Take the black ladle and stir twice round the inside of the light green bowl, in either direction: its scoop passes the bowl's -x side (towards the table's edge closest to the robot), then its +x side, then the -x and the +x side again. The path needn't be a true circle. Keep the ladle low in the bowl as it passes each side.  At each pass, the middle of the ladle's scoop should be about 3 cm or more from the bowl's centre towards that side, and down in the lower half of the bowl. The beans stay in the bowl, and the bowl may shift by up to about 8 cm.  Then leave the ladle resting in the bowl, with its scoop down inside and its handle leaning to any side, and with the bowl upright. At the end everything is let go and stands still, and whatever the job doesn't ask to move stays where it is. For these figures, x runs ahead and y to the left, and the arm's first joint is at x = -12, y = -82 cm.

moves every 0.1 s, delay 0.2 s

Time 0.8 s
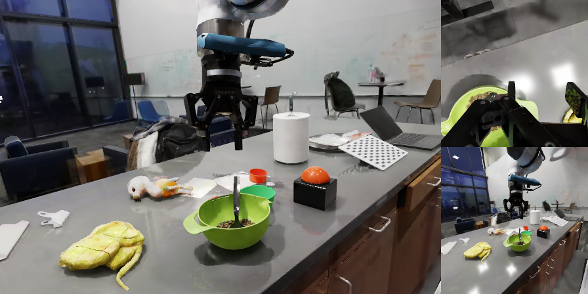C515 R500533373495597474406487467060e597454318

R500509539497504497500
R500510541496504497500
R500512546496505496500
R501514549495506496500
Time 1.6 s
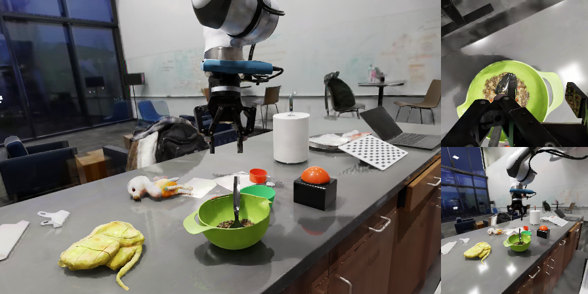C515 R501542397496594467402490482060e586454333

R501511537495504496500
R503512542495505496500
R504508533495504496500
R505510535495504495500
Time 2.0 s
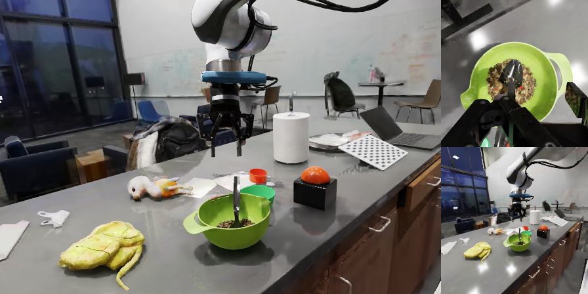C515 R501547407496593465401491488060e580456342

R504512536494504495500
R504514541494505495500
R503510532495504495500
R503511533495505495500
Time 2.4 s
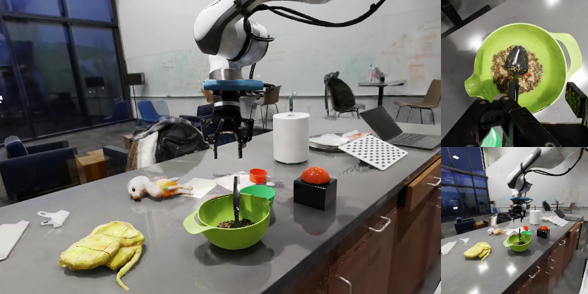C515 R502552417496592462401492493060e576459351

R503511532495505495500
R503510532495505495500
R503509530495505495500
R502506523495504496500
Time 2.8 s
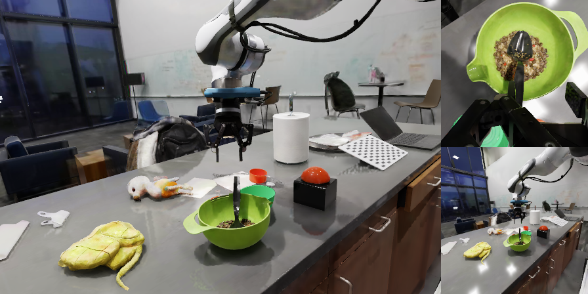C515 R503557426496591459400495498060e572463359

R502504519496503496500
R501502516496503496500
R501500514496503496500
R501499512497503497500
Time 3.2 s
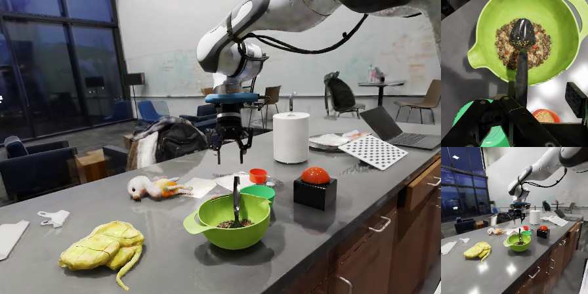C515 R504561433496590456400497502060e569467365

R502499511497502497500
R502499510497502497500
R502499510497502497500
R502499509497502497500
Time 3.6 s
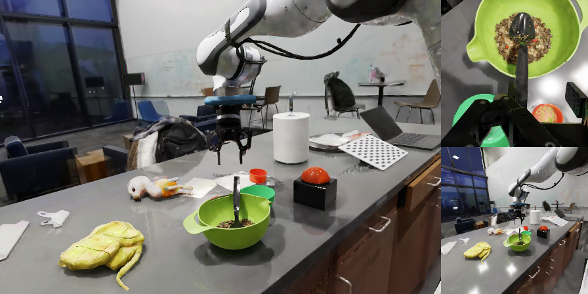C515 R504562436496589455400498504060e568469368

R502498507497502498500
R502497505498501498500
R502495503498501498500
R502494501
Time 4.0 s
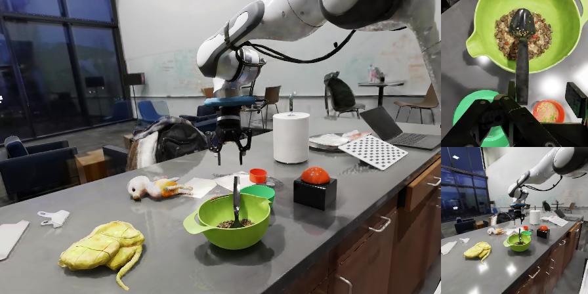C515 R504563438496589455400498505060e567471370

R502494500
R502494500498501498500
R502496501
R501498502
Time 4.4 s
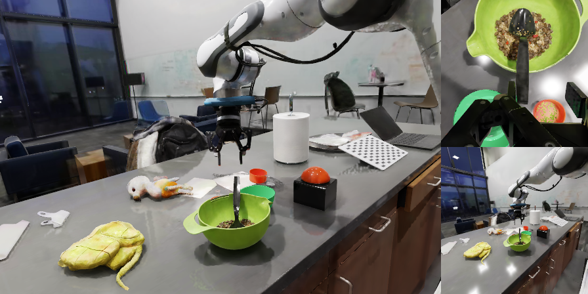C515 R504562438497589454400499505060e567471371

hold
hold
hold
hold
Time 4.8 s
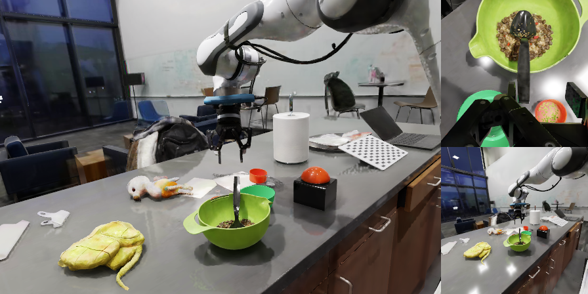C515 R504562438497588453400500506060e566472371

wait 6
R506513494
R511524490
R512527490
R510531492501501501500
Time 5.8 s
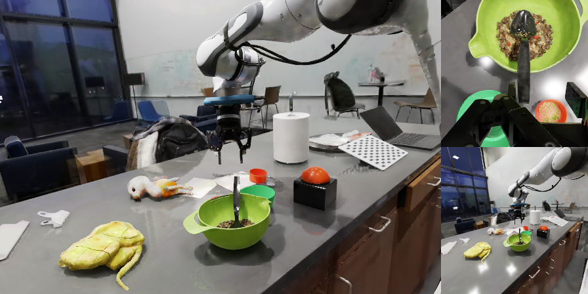C515 R505564437498588452400501506060e566472372

R508529495
R506527497503500502500
R504524498503500503500
R503520499502500503500
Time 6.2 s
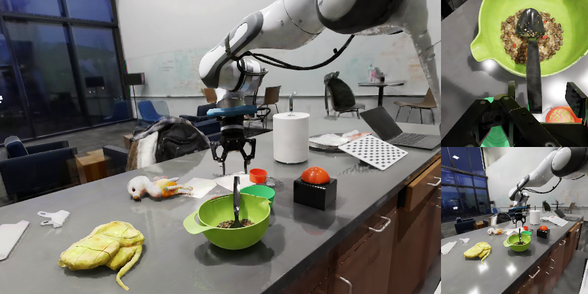C515 R507572435499587451400503507060e566472372

R502515499502499503500
R501514500502499503500
R500514501502499503500
R499515501502500503500
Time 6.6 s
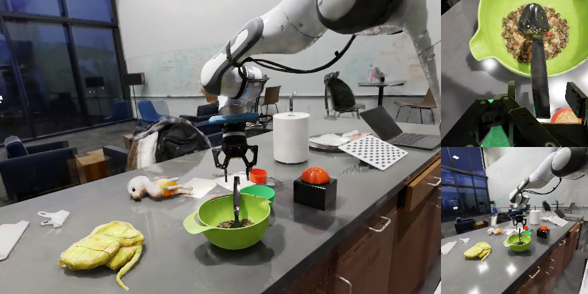C515 R508575434499587451400503508060e566472372

R499516502502500503500
R499516501502500503500
R499513501502499503500
R499510501502499503500
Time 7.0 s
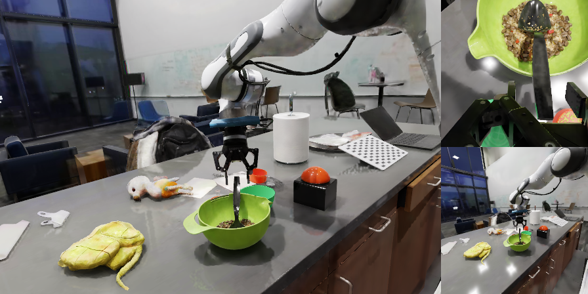C515 R508578435499588452400503508060e566472372

R498507501502499503500
R498506501502499503500
R498506501502499503500
R498506501502499503500
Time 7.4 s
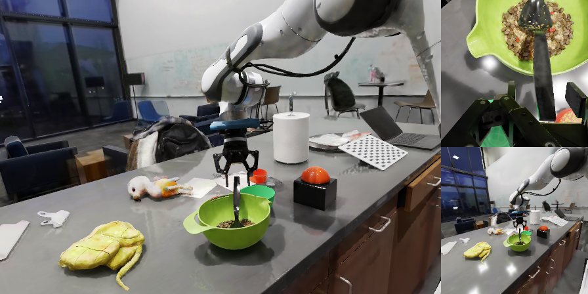C515 R508579434499588452400503508060e566473373

R499505500501500503500
R499503499
hold
R499498499
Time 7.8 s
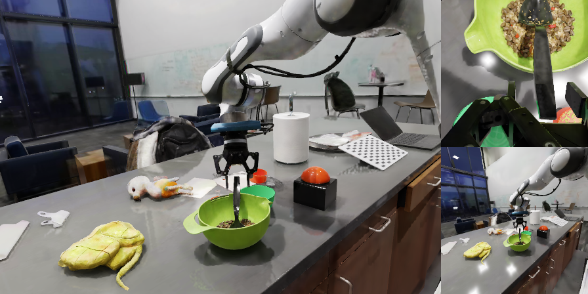C515 R508581435498588453400501507060e566473373

R500497499
R501497499
R501497500
R502497499
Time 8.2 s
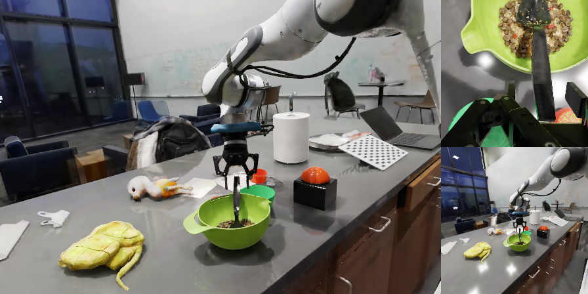C515 R508581435496588453400500507060e566473372

R501498499
R501499499
hold
hold
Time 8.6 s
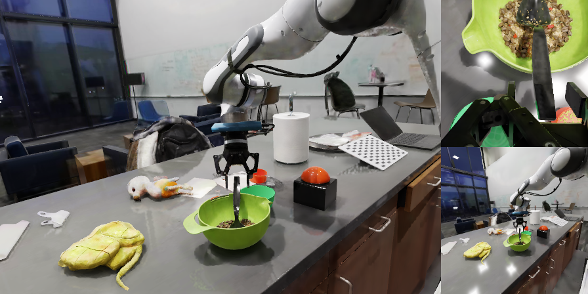C515 R508581435496588453400500508060e566472372

hold
hold
R500500500500500500460
R500500500500500500460
R500499500500500500460
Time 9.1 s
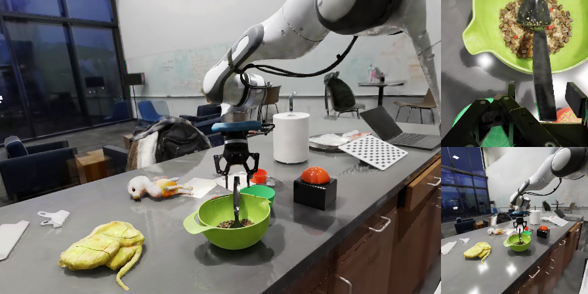C515 R508581435496588453400500508057e566472372

R500499500500500500460
R500499500500500500462
R500499500500500500471
R504491496505504499479
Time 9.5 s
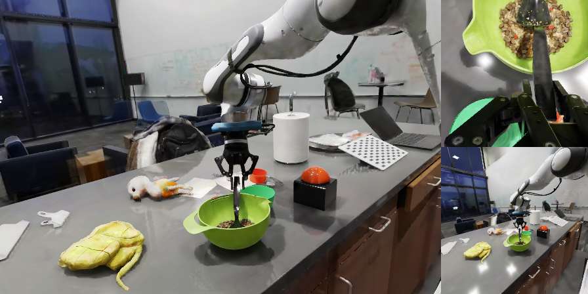C515 R508581435496588453400500508021e567472372

R508484493511509499480
R512478488514516498480
R516474483515520496490
R519475479514523495490
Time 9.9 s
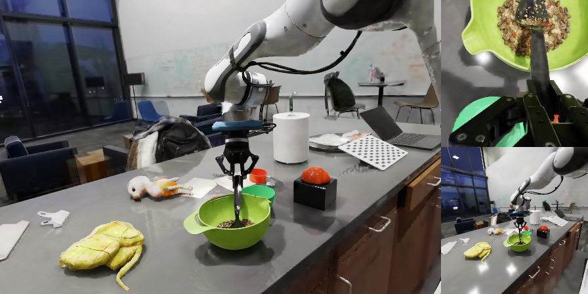C515 R509579435493591459401499514020e569468367

R520478478513525495490
R519485479510524495490
R517490482508521495490
R514494486506517495490
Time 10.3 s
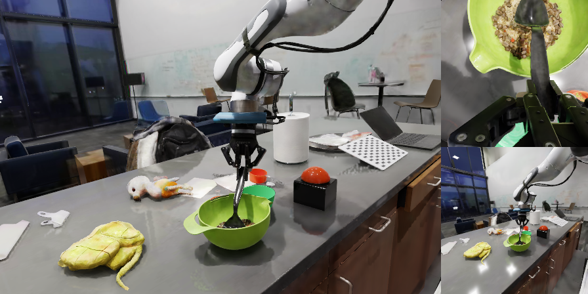C515 R513571431487595473407498536020e576460355

R510497491504513496490
R509498494503512496490
R508498495503513496490
R508498495503514496490
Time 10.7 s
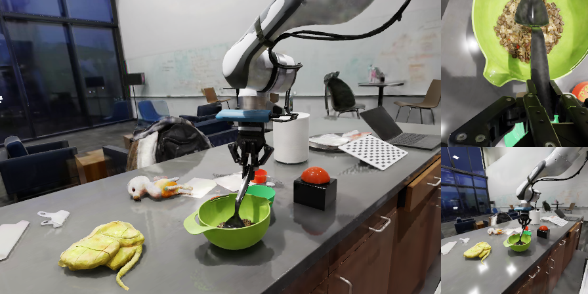C515 R516570427486596478413499550020e581457347

R506497495503513497490
R505497496503509497490
R503497498502505498490
R501498500502503498490
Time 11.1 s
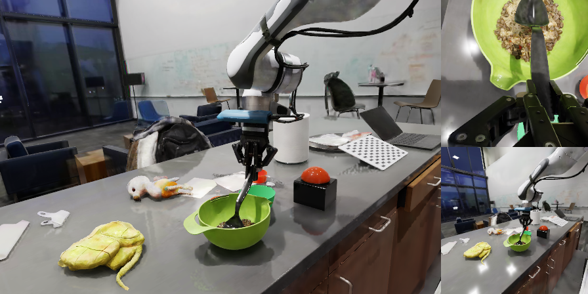C515 R518570425485597481420499560020e583456344

R500499501502502498490
R499499502502501498490
R499499502
R499499502
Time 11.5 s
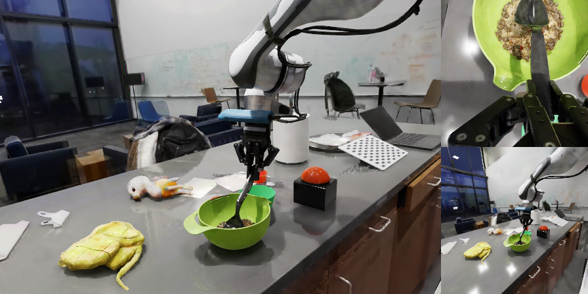C515 R518569425484597482421499561020e584455343

hold
hold
hold
hold
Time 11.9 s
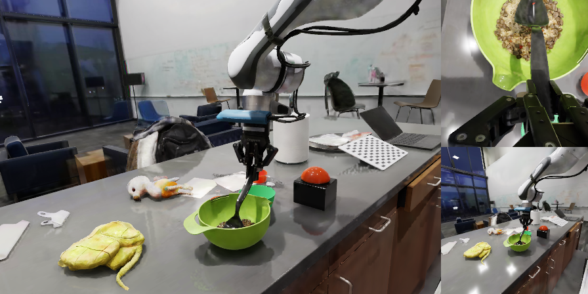C515 R518569425486598483421499561020e584455342

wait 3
R509499495
R519498490500501500490
R528499488
R533499487
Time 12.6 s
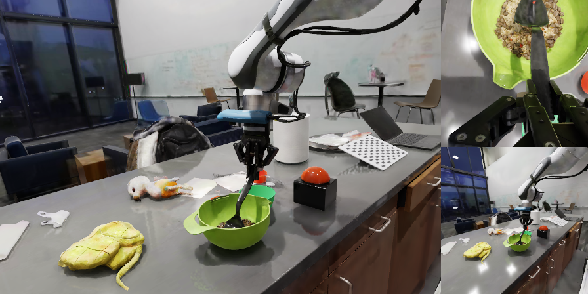C515 R519569425486598483421499562020e585455341

R532499493
R529499499
R522500507
R516501513
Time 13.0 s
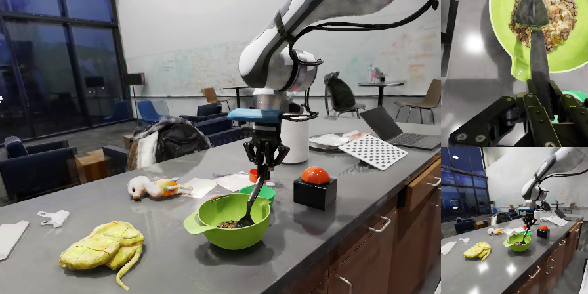C515 R527569424486598484423500564020e588454338

R506501518
R498501524
R487502529
R480505532498497500490
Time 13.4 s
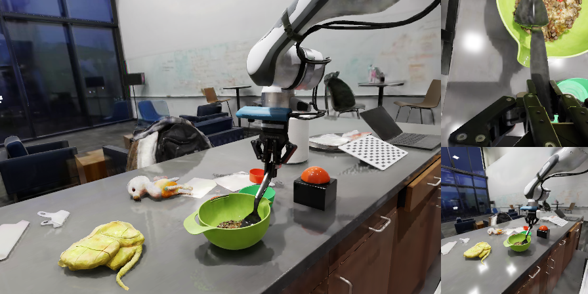C515 R531568427485598485423498564020e588455339

R472507531497497500490
R466508528497497500490
R461507520496497500490
R459506514496498500490
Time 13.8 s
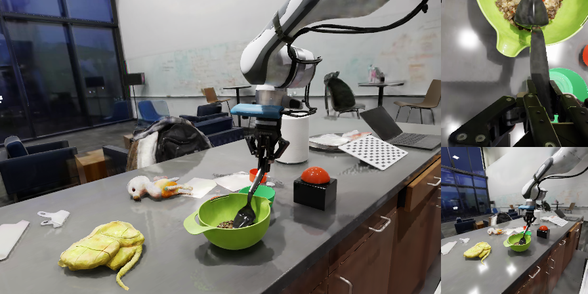C515 R525567436485598487423497563020e584456345

R462505505495499500490
R467504497495500500490
R476503488495500500490
R484503482495500500490
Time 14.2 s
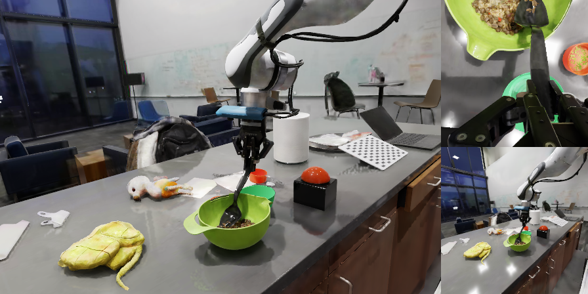C515 R516568439486598487421497562020e580458350

R494502476496500501490
R503502470496500501490
R515502465496501501490
R522500461497501501490
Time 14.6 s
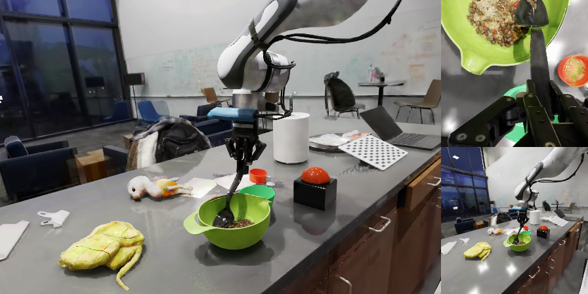C515 R512569435487598486421498561020e579458349

R528498463497501502490
R532497467
R535498475
R535499482
